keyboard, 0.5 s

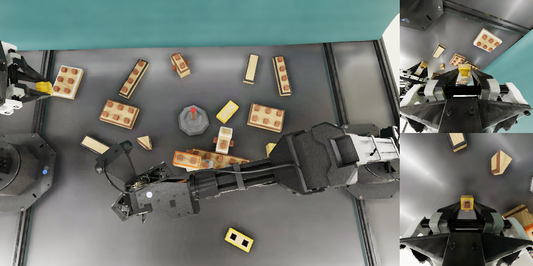R -129 683 64, -15 97 19, 74 -1 67, 30. L -369 558 282, 44 89 12, -28 2 96, 30. Camera 704, 1 96 29, 100 -1 0

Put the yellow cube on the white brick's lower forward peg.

R> d10 r54 w20 i10 q15 l4 x30 L> x30
